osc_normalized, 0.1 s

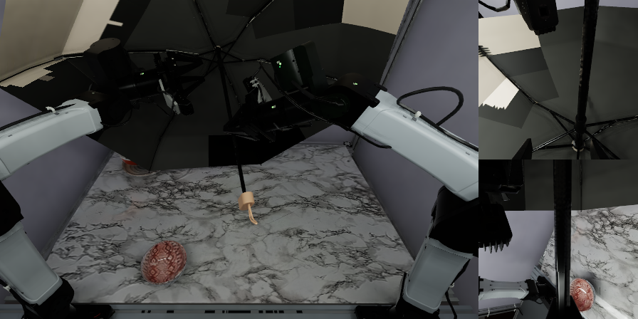R 271 19 392, 33 80 -50, 38 -59 -71, 8. L 394 96 473, 33 -94 13, 40 1 -92, 50. Camera -166 5 668, 77 -2 -64, 0 -100 2

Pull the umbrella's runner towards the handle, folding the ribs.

[-0.001, -0.001, 0.003, 0.000, 0.000, 0.000, 1.00, 0.000, -0.002, -0.001, 0.000, 0.000, 0.000, -0.05]
